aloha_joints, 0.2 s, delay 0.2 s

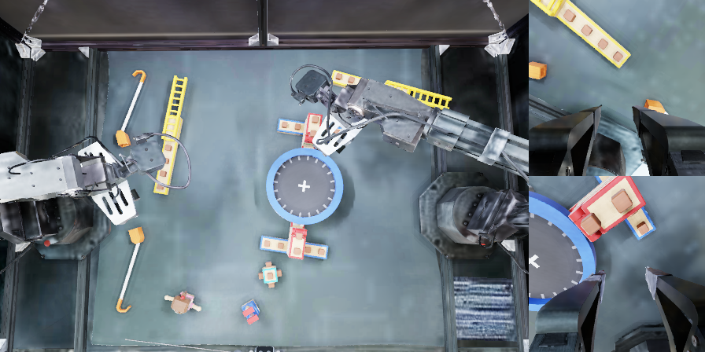R joints -30 2 15 0 72 14, 171 -157 128, 0 -2 -100, 73 -68 2, 36. L joints 16 -27 41 0 76 -15, 54 276 151, 1 0 -100, -87 -50 -1, 29. Camera 0 -7 853, 11 1 -99, 0 -100 -1
[0.280, -0.474, 0.712, 0.005, 1.326, -0.262, 0.47, -0.522, 0.032, 0.267, -0.001, 1.260, 0.237, 0.58]

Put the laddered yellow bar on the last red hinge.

[0.280, -0.474, 0.712, 0.005, 1.326, -0.262, 0.48, -0.686, 0.136, 0.155, -0.003, 1.261, -0.115, 0.88]
